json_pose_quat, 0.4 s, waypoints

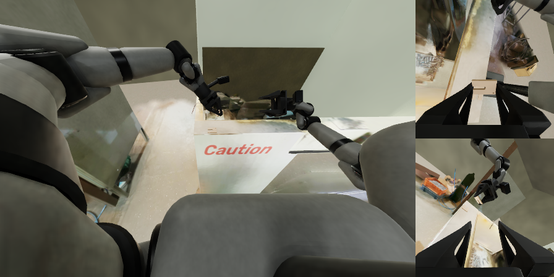R 517 -179 125, -4 100 0, 71 2 70, 53. L 498 7 99, -14 -63 -77, -93 -19 33, 43. Base. Camera 63 59 388, 69 -1 -73, 0 -100 1
{"right": {"position": [0.517, -0.179, 0.125], "rotation": [0.284, -0.260, -0.656, -0.649], "gripper": 0.053}, "left": {"position": [0.498, 0.007, 0.099], "rotation": [0.313, 0.760, -0.553, 0.136], "gripper": 0.043}, "base": [0.000, 0.000, 0.000]}

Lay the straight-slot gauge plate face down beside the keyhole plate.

{"right": {"gripper": 0.054}, "left": {"position": [0.496, 0.001, 0.078], "rotation": [0.197, 0.758, -0.616, 0.086], "gripper": 0.036}}
